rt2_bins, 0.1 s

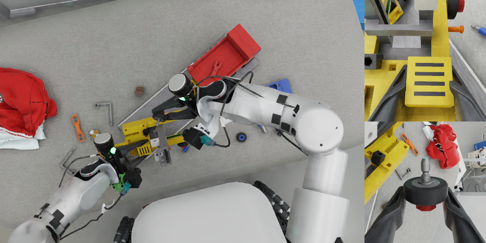R 296 25 219, 0 86 -51, 48 45 75, 29. L 240 82 103, 31 -86 -41, -82 -2 -57, 28. Camera 204 9 1023, 9 -3 -100, -22 -97 1

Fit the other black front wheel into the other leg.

0 132 125 126 116 113 136 255 128 128 128 128 128 128 255
